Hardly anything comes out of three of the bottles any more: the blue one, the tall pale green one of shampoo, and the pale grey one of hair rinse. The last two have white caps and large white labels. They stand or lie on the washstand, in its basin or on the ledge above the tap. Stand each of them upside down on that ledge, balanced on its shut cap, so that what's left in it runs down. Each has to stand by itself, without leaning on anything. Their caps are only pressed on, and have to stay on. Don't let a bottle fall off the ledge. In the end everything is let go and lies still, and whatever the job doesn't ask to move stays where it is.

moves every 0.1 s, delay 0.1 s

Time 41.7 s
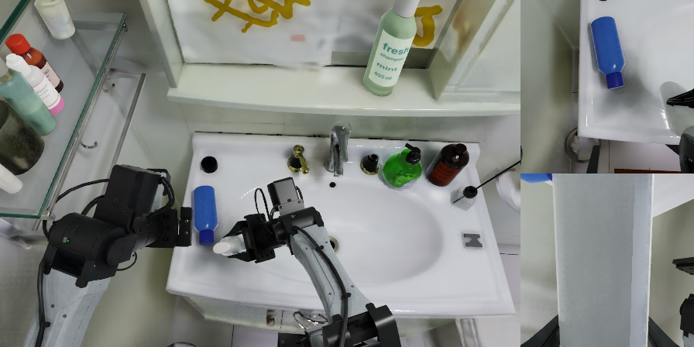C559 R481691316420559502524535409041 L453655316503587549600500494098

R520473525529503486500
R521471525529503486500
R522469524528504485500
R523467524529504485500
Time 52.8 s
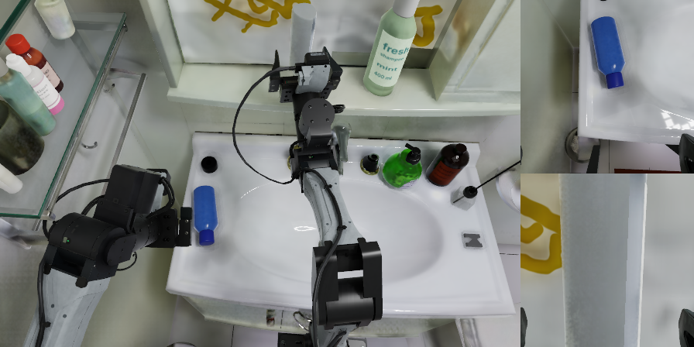C559 R523622392492469595600503509097 L453655316503587549600500494098

R506504466
R515507470497505500500
R524512473495508500500
R531514475494511500500
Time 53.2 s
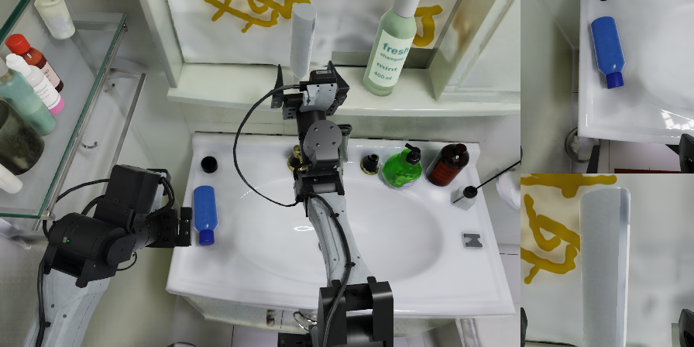C559 R525621380493470595600503508097 L453655316503587549600500494098

R541512482493515500500
R546513490492518500500
R543514496492518500500
R544514497492518500500
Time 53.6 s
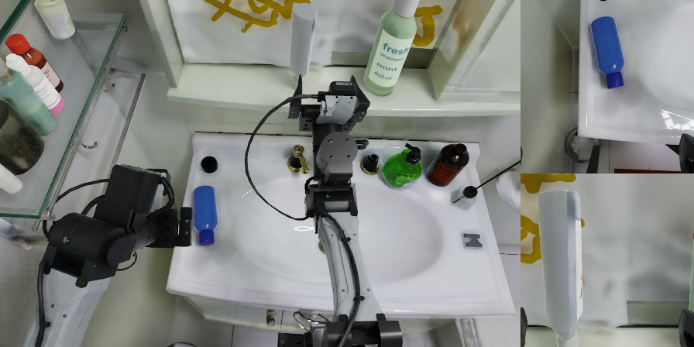C559 R536622374507476597600504494097 L453655316503587549600500494098

R544513497492518499500
R544508496494517499500
R533502496496513499500
R528498498498511499500
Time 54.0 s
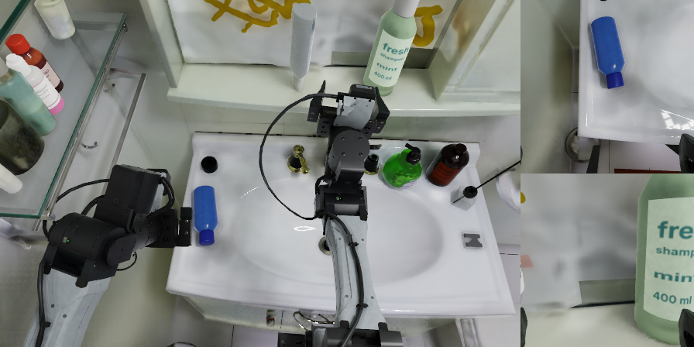C559 R548627373522485597598503479097 L453655316503587549600500494098

R524494500499509499500
R524492501499509498500
R521494503499508498500
R519497504499507499500
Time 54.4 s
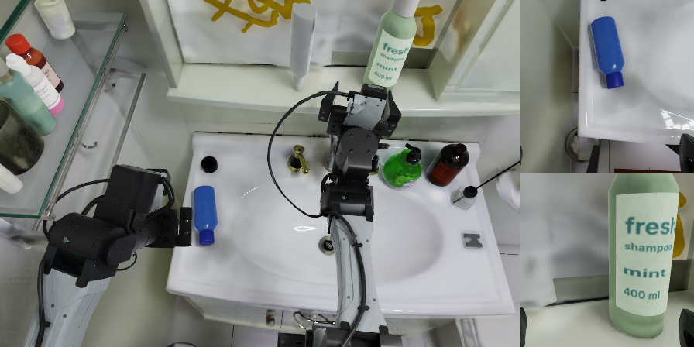C559 R553626372527487595596502473097 L453655316503587549600500494098

R518500505498507499500
R517501506498507499500
R517502507498506499500
R517503508497506499500
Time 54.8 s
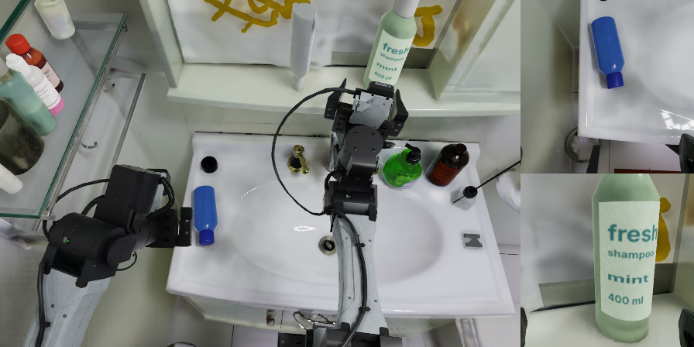C559 R556625371531487594595502469097 L453655316503587549600500494098

R515504508497505499500
R511503507498504499500
R509503507499503499500
R508503507499503499500
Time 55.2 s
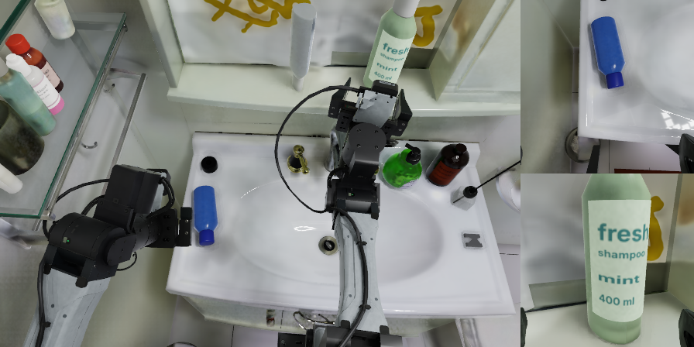C559 R558625372533488594594501467097 L453655316503587549600500494098

R509503507499503499500
R508503507499503499500
R507502505
R504499502
R502497500
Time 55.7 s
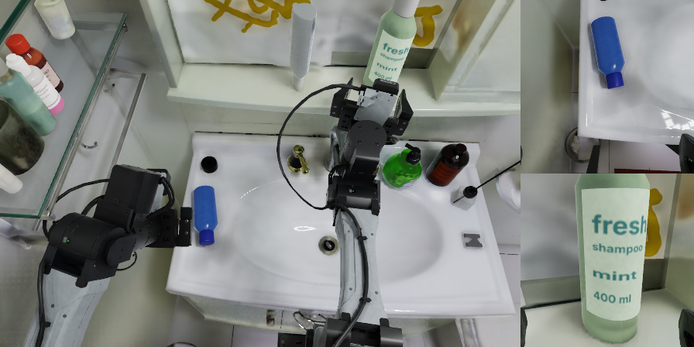C559 R559627373535490593594500465097 L453655316503587549600500494098

R501498500
hold
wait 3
R505499514
R511497528
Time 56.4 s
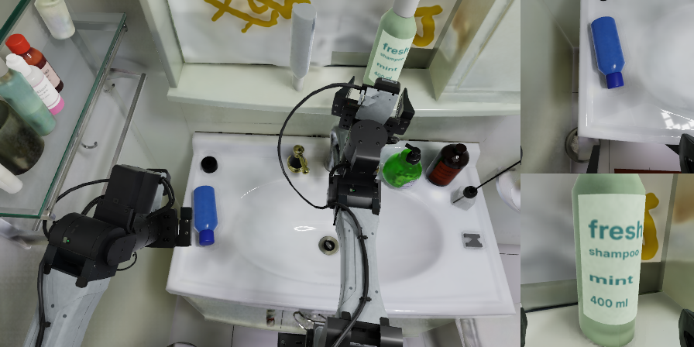C559 R560626374535488593593500464097 L453655316503587549600500494098

R511499531
R509502530
R506498526
R505496524
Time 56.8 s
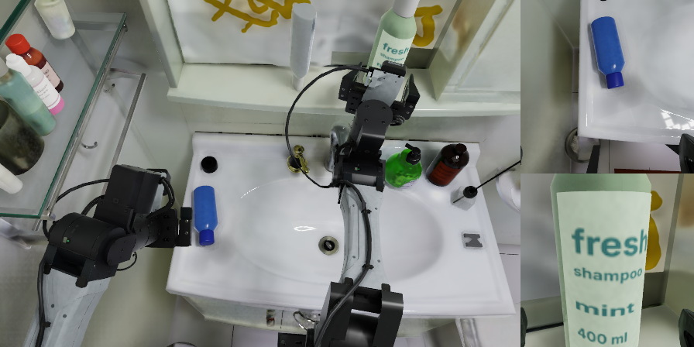C559 R566625385538489592592500462098 L453655316503587549600500494098

R503498520
R501501518499497500500
R500502515499497501500
R499503513499497501500
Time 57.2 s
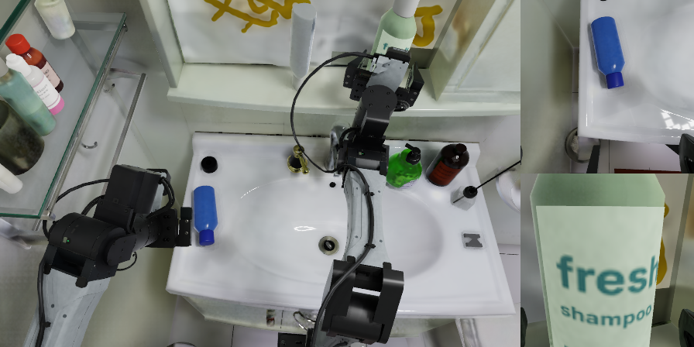C559 R568624390538488592592500462098 L453655316503587549600500494098

R499504512498497501500
R499505511498497501500
R499505511498497501500
R499505511499497501500
